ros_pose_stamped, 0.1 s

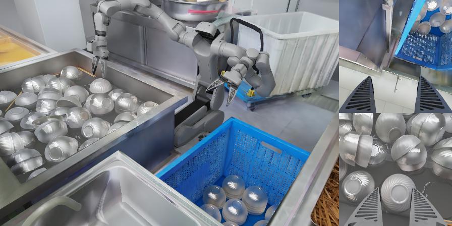R 547 -431 779, 29 6 -95, 18 -98 0, 82. L 344 328 816, 93 -2 -38, -10 95 -29, 119. Camera 1341 890 1484, -61 -55 -56, -67 74 0
right_pose: {position: {x: 0.5468, y: -0.4308, z: 0.7789}, orientation: {x: -0.985, y: -0.087, z: -0.151, w: 0.015}}
right_gripper: {position: 0.0823}
left_pose: {position: {x: 0.3445, y: 0.3278, z: 0.8161}, orientation: {x: -0.125, y: 0.820, z: -0.094, w: 0.551}}
left_gripper: {position: 0.1191}

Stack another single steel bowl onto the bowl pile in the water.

right_pose: {position: {x: 0.5531, y: -0.3779, z: 0.7783}, orientation: {x: -0.980, y: -0.116, z: -0.158, w: 0.019}}
right_gripper: {position: 0.0835}
left_gripper: {position: 0.1189}
